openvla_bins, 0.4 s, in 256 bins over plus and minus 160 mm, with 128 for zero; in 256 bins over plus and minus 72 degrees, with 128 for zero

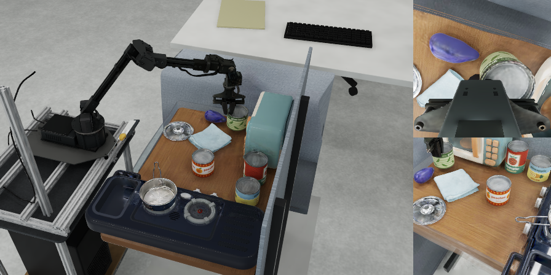R 70 -90 1441, 0 76 65, 100 2 -3, 6. Camera 956, 0 -75 -66

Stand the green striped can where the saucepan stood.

94 135 95 128 128 128 0
